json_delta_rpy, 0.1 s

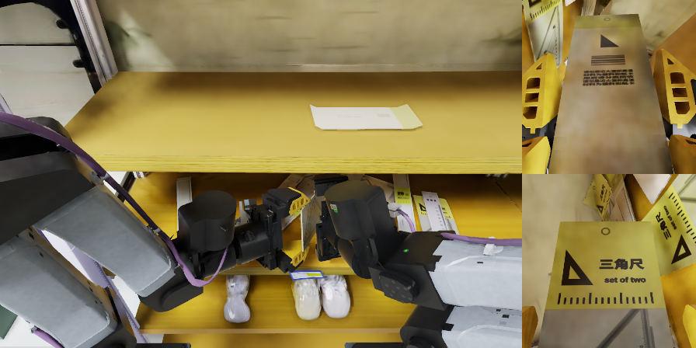R 246 -107 95, 89 16 -42, -41 -7 -91, 92. L 189 -62 120, 49 -86 -15, 39 6 92, 73. Camera -155 6 526, 76 1 -65, 0 -100 -1

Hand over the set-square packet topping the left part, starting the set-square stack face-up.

{"right": {"grip": 0.70}, "left": {"position": {"x": 0.5, "y": 0.5, "z": 0.6}, "grip": 0.71}}
